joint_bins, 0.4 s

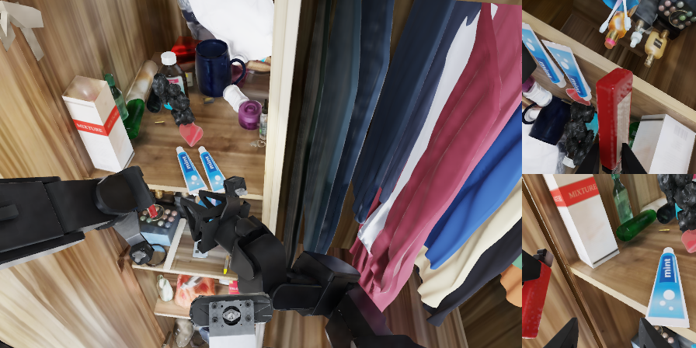R joints -47 2 61 -136 -11 -57 71, 344 69 449, 75 66 -5, 63 -72 -29, 39. L joints -2 -170 10 136 24 -2 -6, 344 158 481, 72 -17 -67, -17 90 -40, 14. Camera -70 -10 983, 66 -6 -75, -6 -100 3

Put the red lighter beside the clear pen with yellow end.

157 130 96 114 38 147 72 113 128 128 128 128 128 128 128 0
